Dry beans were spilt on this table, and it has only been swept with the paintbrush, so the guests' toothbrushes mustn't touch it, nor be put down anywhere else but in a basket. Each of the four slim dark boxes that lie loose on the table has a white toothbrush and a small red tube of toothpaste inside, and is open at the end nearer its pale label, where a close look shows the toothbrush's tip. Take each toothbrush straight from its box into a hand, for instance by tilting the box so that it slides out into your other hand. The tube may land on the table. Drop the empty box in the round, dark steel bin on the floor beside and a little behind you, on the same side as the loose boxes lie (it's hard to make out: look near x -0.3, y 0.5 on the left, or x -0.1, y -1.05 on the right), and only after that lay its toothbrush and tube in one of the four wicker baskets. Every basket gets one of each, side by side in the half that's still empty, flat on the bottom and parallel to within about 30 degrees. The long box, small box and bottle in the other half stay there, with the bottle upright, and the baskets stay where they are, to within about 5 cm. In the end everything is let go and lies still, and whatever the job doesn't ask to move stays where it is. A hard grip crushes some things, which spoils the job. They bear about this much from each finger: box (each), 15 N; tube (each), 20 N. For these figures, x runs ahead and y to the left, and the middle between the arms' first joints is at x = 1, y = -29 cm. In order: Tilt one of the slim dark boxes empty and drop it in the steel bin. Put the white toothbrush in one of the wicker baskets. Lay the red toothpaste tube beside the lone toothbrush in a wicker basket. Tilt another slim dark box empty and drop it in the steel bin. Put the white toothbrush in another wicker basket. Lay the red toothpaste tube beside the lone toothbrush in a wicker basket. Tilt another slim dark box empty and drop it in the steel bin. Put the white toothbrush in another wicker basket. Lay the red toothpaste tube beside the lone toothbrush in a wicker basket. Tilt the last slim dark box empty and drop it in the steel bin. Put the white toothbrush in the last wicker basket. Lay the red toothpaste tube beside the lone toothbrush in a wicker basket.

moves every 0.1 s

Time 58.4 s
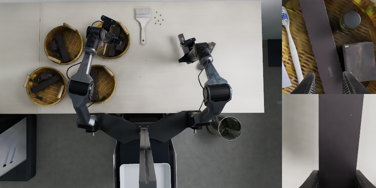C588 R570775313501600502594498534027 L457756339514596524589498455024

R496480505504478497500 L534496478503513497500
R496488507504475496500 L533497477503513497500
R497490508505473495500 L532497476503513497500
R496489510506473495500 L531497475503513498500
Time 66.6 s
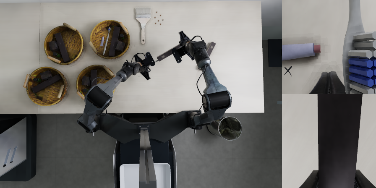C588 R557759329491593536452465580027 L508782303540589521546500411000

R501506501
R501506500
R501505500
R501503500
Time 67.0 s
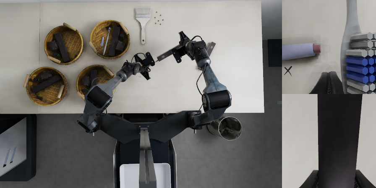C588 R557760329491593535452465581027 L508782303540589521546500411000

hold
hold
hold
hold
L500500500500500500540
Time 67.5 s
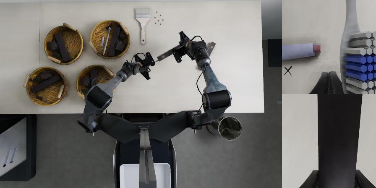C588 R557760329491593535452465581027 L508782303540589521546500411006

L500500500500500500540
L500500500500500500540
L500500500500500500521
L500500500500500500509
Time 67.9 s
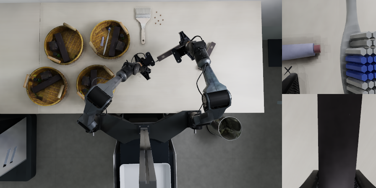C588 R557760329491593535452465581027 L508782303540589521546500411053

hold
hold
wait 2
L504493502498500503500
L507486503497500507500
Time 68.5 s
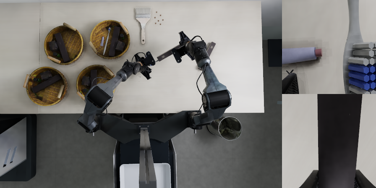C588 R557760329491593535452465581027 L510780305539589521547500412054

L510479504495500511500
L509478502493500514500
L508478502492500515500
L507479501491499516500
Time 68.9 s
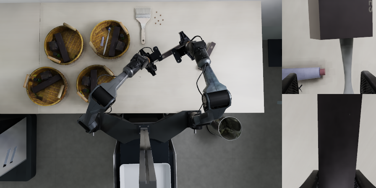C588 R557760329491593535452465581027 L515772308529594516546501411054

L505480501492499516500
L504481500492499515500
L499489499494499511500
L495496497496499507500
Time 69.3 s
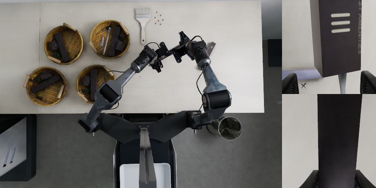C588 R557760329491593535452465581027 L518766309517598510546501411054

L493501497498499505500
L494502498499499503500
L495501498
L496501498
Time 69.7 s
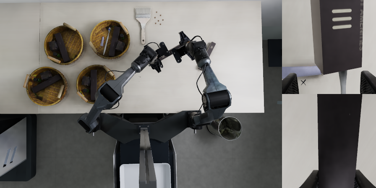C588 R557760329491593535452465581027 L518766309516598510546501411054

L496501498
L497501498
L498500499
hold
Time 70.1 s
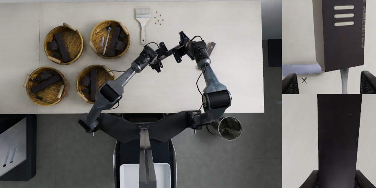C588 R557760329491593535452465581027 L517766309515598510547502411054

hold
hold
hold
L500500500500500500460
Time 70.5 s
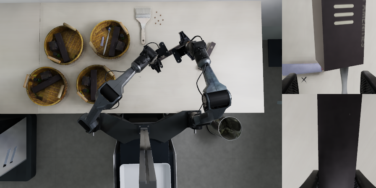C588 R557760329491593535452465581027 L517766309515598509547502411047

L500500500500500500460
L500500500500500500460
L500500500500500500479
L500500500500500500495
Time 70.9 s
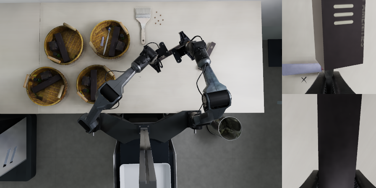C588 R557760329491593535452465581027 L517766309515599509547502411005

L500500500500500500495
L500500500500500500495
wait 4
R504500502 L487502493
R508499504 L473503486
R508499505 L476502488
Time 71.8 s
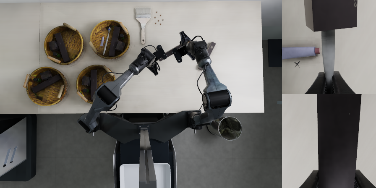C588 R559760329491593535453465581027 L512768304512599507546501411005

R509498506 L475501490
R510497507 L471500491502500498495
R508497506 L476500494502500497495
R509497505 L475500493502500497495
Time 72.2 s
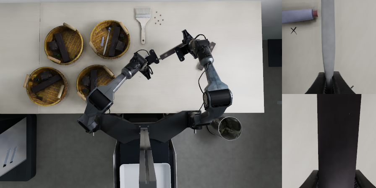C588 R562760331491593536453464581027 L502769299511599507546501411005

R510498505 L472500490502500497495
R508498503 L478500492502500497495
R510485503498506501500 L482497494502500497495
R512472503498513502500 L485494496502500497495
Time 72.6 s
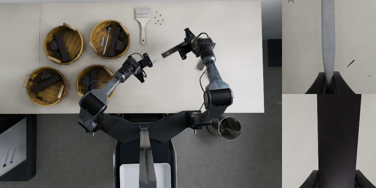C588 R564758333491593537455464582027 L494769294512599507545501411005

R523471499498519503500 L488486498502500497495
R533475493497521503500 L493480500502499497495
R541484487498521502500 L497475502502499497495
R543489485498521502500 L496474500
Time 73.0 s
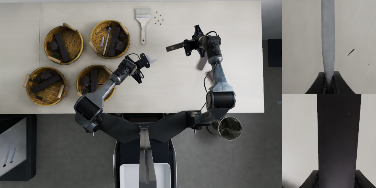C588 R574752332495593535476465590027 L491763294513599509545502411005

R543494481498520502500 L494474501500498499495
R542498478498520502500 L492473503500497498495
R541499475498520502500 L488474504501495498495
R541498475498520502500 L485475505501493498495
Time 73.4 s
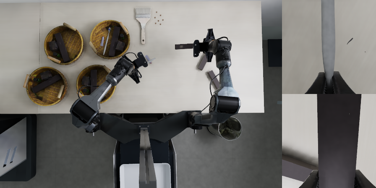C588 R587752325500594533498467594027 L488756293513599509548502412005

R540497475499520502500 L483478505501491498495
R539497475499521502500 L481481505501490498495
R537498473499521502500 L479483504502489498495
R536499472499521502500 L476486503501489499495
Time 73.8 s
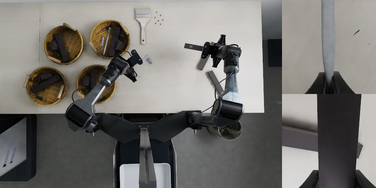C588 R599752318505595531522469593027 L482750294514598512556502417005

R535499470500522503500 L475489501501489499495
R535499470500522502500 L474490501501489499495
R535498470501523502500 L474490500501488499495
R535497471502524502500 L474490500501488499495
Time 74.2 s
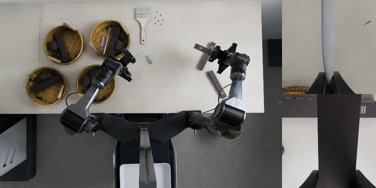C588 R610753308508596528545471584027 L475746293514598514566502425005

R535496472503525502500 L475491499501488499495
R534496473504525501500 L475491498501488499495
R534496475505525501500 L475491497500488499495
R534495477506525500500 L474491497500488499495
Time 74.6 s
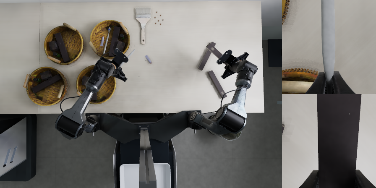C588 R621753299514595528568470567027 L467743292513598517575502434005

R534494479507524500500 L474492496501488499495
R533493480507524499500 L474493495501488499495
R533492479507524499500 L475493494501488499495
R532492478508525499500 L475493494501487499495
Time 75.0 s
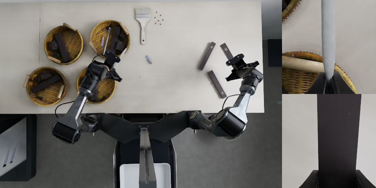C588 R631752292521593530584468544027 L459741290512597519583501444005

R532492477508525499500 L475494493501487499495
R531492476508525499500 L475494493501487498495
R530492475508524499500 L475495492501487498495
R530492473508524498500 L475495491501487499495
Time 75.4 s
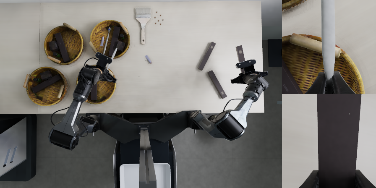C588 R641751285528591530592466517027 L452739287510597522590501456005

R529492472508524498500 L476495490501487499495
R528491472509524498500 L476496490501487499495
R527491471509524498500 L476496489502486499495
R526492470509524498500 L476497489502486499495
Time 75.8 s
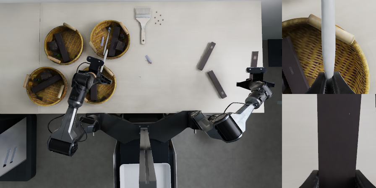C588 R650750275537589528593465489027 L444737283508597525595500469005

R525493470509524497500 L477498488501486499495
R525494470509524497500 L477498487501486498495
R525494469510524496500 L478499486501486498495
R526495468510524495500 L478499486502486498495
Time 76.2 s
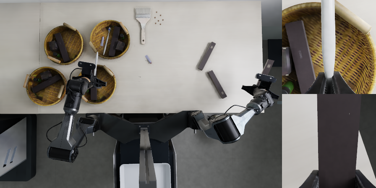C588 R657750265545586525585466461027 L437737279506596527599499484005

R525496467510524494500 L479500485502486499495
R525496467510523494500 L479500485502485499495
R525496466510523493500 L486500490501490499495
R524496465510523493500 L492500495500494500495
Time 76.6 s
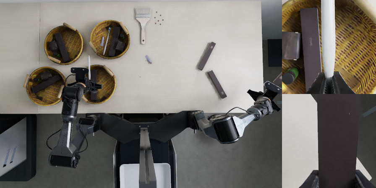C588 R665750254555581520570468436027 L432737274503596529600498497005

R522497464511523493500 L497500499
R521497463510522492500 L498500500
R519498461510522492500 L498500501
R518497461510523492500 L498500501
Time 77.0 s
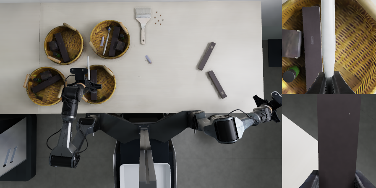C588 R671751242565575513549472417027 L432737274502596529600498498005

R516497459510522492500
R514498459510522492500
R514499458509521490500
R515500459510521489500
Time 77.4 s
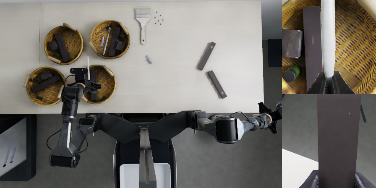C588 R676751228573568503524479405027 L431737274502596529600498498005

R517499459510520486500
R519498459509519485500
R520497460508518482500
R520495461507516480500
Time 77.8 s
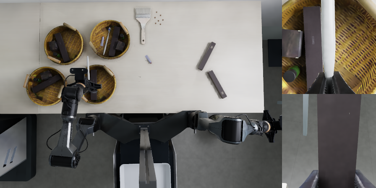C588 R681751214582556492500486401027 L431737274502596529600498498005

R518494462506515478500
R517493464505513478500
R512493476503508484500
R508492479502507485500
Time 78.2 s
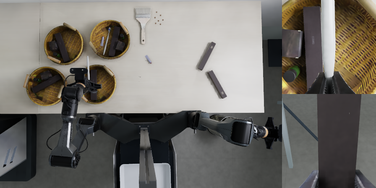C588 R686751204590540482484493402027 L431737274502596529600498498005

R506492481502506485500
R505493481501506485500
R504494487501504489500
R502494490500503490500
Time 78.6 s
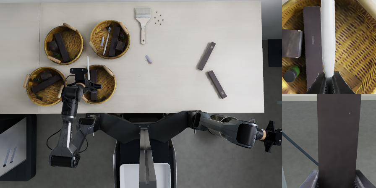C588 R687750198593528477477497403027 L431737274502596529600498498005

R501494491501502491500
R499495490501503491500
R499494491501502492500
R500495493500502492500
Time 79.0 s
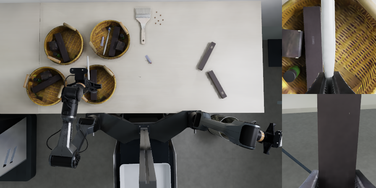C588 R687749194594521473473500404027 L431737274502596529600498498005

R500495492500502492500
R500495494500501493500
R500496496500501495500
R500496499
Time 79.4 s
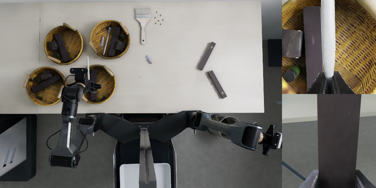C588 R687748192594515471470502404027 L431737274502596529600498498005

R501498501
R501498501
R501498501
R500498501
R500498501
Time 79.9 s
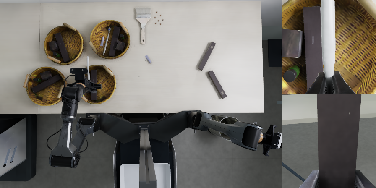C588 R687748192595514471470502405027 L431737274502596529600498498005

R500499501
hold
hold
hold
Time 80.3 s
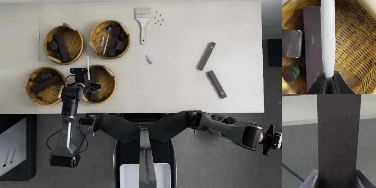C588 R687747192595514471471503404027 L431737274502596529600498498005

hold
hold
R500500500500500500530
R500500500500500500529
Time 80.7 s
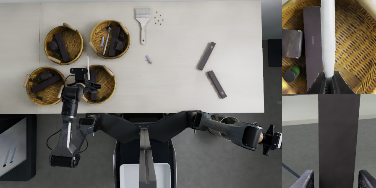C588 R687747192595514471471502404046 L431737274502596529600498498005

R500500500500500500518
hold
hold
hold
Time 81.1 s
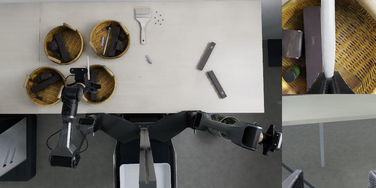C588 R687747192595514471471502404056 L431737274502596529600498498005

hold
L503513497497500499495
L506527493493500499495
R505505512502497507500 L508538489490500500495
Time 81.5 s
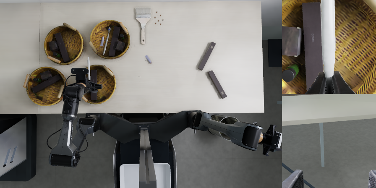C588 R687748192595515471471502404056 L431741273502597526600498499005

R509510523504493514500 L509541486489500500495
R509512533505491520500 L509540483489500501495
R507509538505490522500 L509539481489500501495
R501507541504490523500 L507540481490499501495
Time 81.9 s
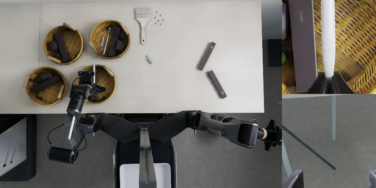C588 R688752202592535481479502402056 L434754268501599514600499499005

R496506541504490523500 L505540482491499501495
R489504540503490523500 L504541486493500501495
R484501539503490523500 L503541489495500501495
R478498537502490523500 L502542493497500500495
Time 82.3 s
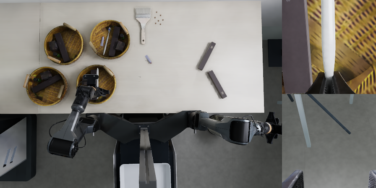C588 R685754214581558493490502401056 L435767264500600506600500499005

R474496537502490523500 L502543496
R470494534501491522500 L502543499
R467493533501491521500 L502543500
R476493522501494514500 L502528500
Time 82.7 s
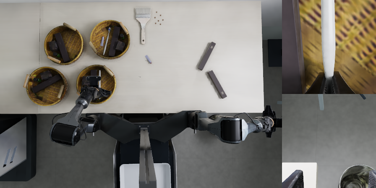C588 R676754224566575500499502400056 L435781264500600505600500499005

R477492517500494512500 L502514499
R478491516500494511500 L502504497
R477490517500494511500 L502502496
R483491513500496507500 L502502495
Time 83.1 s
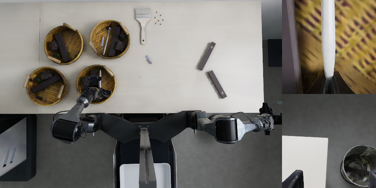C588 R669752228556582503504501400056 L435783264500600506600500499005

R485491511500497506500 L501502496
R487491509500497505500 L501501497
R487491509500497505500
R488492508500497504500
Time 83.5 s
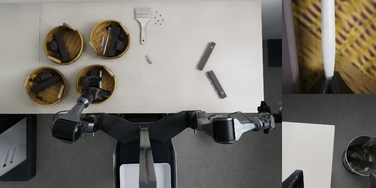C588 R665751230552586504506501400056 L435783263500600505600500499005

R489492507500497504500
R490492507500497504500
R490491507500498504500
R490491508500497503500
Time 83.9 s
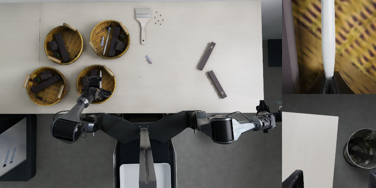C588 R662751232548588505508501400056 L435783263500600505600500499005

R493492506
R496493504
R498494504
R498494504
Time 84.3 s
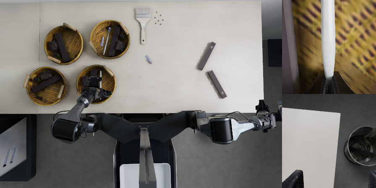C588 R661750232547588505508501400056 L435783263500600505600500499005

R498494504
R498494503
R499495503
R499497502
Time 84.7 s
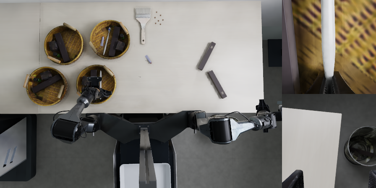C588 R661749232547588505509501400056 L435783263500600505600500499005

hold
hold
hold
hold
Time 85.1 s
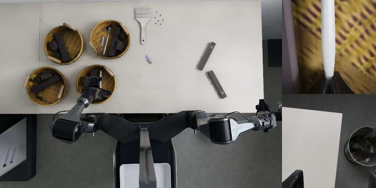C588 R661749233547588505510501400056 L435783263500600505600500499005

L500500500500500501520
L500500500500500501520
L499500500500500500515
hold
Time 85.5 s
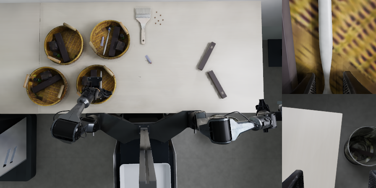C588 R661749233547588505510501400056 L436783263500600505600500499024

hold
hold
hold
R498502511501497502500 L499485499
